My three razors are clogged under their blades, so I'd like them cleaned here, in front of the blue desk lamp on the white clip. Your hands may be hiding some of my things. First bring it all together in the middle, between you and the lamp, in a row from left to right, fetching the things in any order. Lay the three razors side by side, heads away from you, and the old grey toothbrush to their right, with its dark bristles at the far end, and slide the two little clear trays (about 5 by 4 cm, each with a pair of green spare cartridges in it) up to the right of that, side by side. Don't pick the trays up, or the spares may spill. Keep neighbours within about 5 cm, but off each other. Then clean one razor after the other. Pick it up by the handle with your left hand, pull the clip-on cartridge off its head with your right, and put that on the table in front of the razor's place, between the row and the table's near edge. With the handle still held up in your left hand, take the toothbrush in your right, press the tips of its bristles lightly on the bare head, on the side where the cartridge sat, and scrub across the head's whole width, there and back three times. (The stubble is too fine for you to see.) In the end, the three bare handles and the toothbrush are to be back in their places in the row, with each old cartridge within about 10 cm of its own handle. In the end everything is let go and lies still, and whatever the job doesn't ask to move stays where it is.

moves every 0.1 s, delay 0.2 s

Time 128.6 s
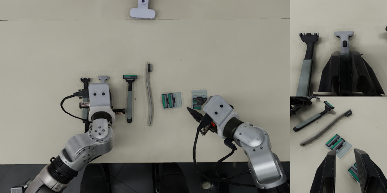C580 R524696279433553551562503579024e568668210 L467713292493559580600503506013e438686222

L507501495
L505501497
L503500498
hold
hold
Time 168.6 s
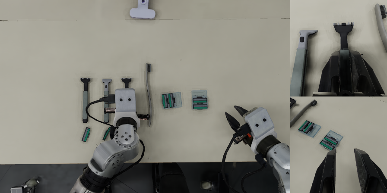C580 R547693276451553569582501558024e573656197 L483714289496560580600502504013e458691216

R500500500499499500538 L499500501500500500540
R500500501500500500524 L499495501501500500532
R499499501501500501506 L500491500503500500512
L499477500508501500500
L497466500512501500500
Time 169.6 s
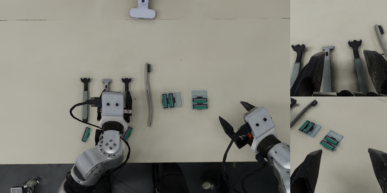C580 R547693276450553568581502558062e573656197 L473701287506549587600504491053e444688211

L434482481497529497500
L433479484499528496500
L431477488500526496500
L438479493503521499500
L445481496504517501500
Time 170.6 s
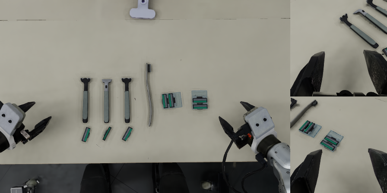C580 R547693276450553568581502558062e573656197 L432696273555555563577497436053e412663196

L491494503502499502500
L493495503
L495497502
L498499501
hold
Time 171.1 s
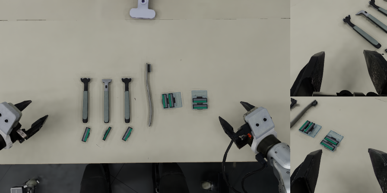C580 R547693276450553568581502558062e573656197 L430695274554554564577499436053e412663196

hold
hold
hold
hold
hold
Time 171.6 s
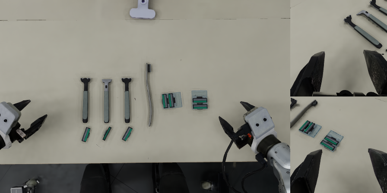C580 R547693276450553568581502558062e573656197 L430694274553554565577499437053e411663196

hold
hold
hold
hold
hold
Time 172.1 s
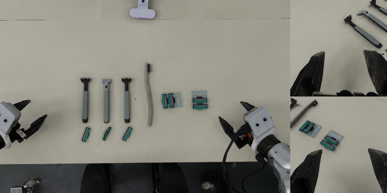C580 R547693276450553568581502558062e573656197 L430694274553554565577499437053e411663196

hold
hold
hold
hold
hold
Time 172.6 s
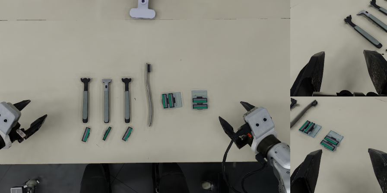C580 R547693276450553568581502558062e573656197 L430694274553554565577499437053e411663196

done
